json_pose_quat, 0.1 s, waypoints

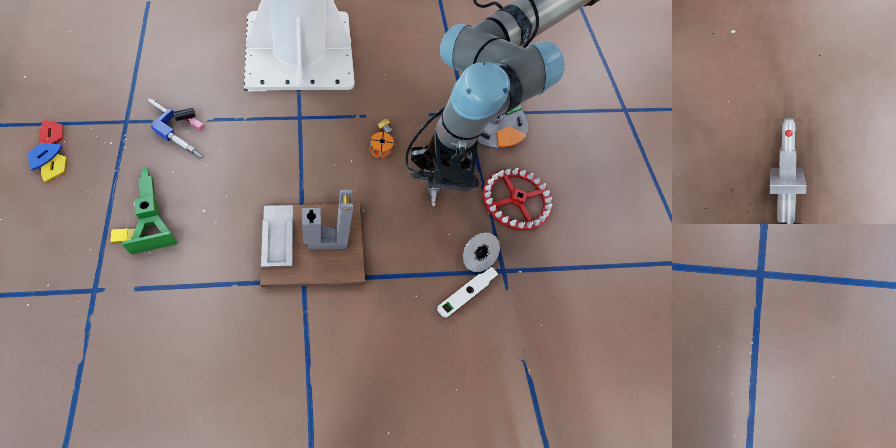R 428 -843 177, -5 -7 -100, 5 -100 6, 87. L 379 279 19, -14 3 -99, -17 -98 -1, 7. Camera 863 -5 804, -43 7 -90, 7 100 4
{"right": {"position": [0.428, -0.843, 0.177], "rotation": [0.032, 0.999, 0.024, -0.026], "gripper": 0.087}, "left": {"position": [0.379, 0.279, 0.019], "rotation": [0.011, -0.994, 0.086, 0.072], "gripper": 0.007}}

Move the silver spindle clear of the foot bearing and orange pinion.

{"left": {"gripper": 0.018}}
